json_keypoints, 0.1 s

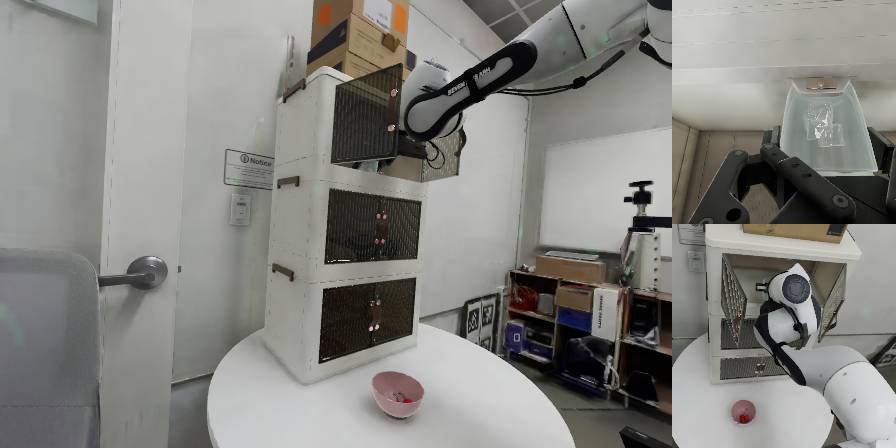R 820 -10 602, 77 -8 -63, 9 100 -2, 76. Camera 148 564 442, 82 -57 -2, -57 -82 7
{"arm": {"points": [727.0, -0.6, 677.6, 815.5, -57.9, 602.9, 823.9, 37.7, 601.2]}}

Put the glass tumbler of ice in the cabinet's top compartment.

{"arm": {"points": [734.4, -6.3, 668.2, 825.9, -43.0, 594.2, 830.9, 12.9, 594.0]}}
